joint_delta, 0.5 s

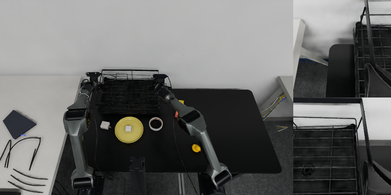R joints 30 143 -120 -35 39 53, 579 -67 149, 67 -2 -74, -4 -100 -1, 2. L joints 5 130 -99 -8 24 9, 591 329 153, 62 -2 -78, -3 -100 -1, 2. Camera -149 21 1090, 57 0 -82, -2 -100 -1

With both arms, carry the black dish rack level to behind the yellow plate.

R504529543431455569498 L499538537469439526498
